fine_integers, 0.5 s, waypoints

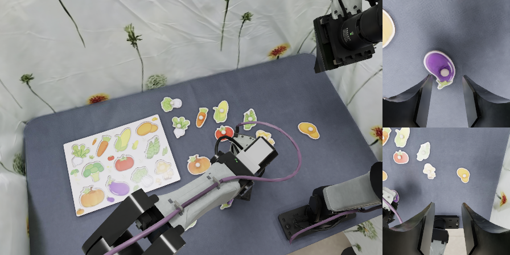R 271 -292 317, 47 0 -89, 0 -100 0, 39. L 135 -54 41, 24 -20 -95, -53 -85 4, 43. Camera -13 106 822, 41 -13 -90, -31 -95 0
27072,-29190,31710,-30499,15,-7523,3884,13507,-5371,4129,28688,-8101,4401,4328

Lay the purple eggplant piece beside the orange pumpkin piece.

27087,-29171,31713,-30489,8,-7529,3912,13508,-5040,2135,29392,-7967,4054,4372
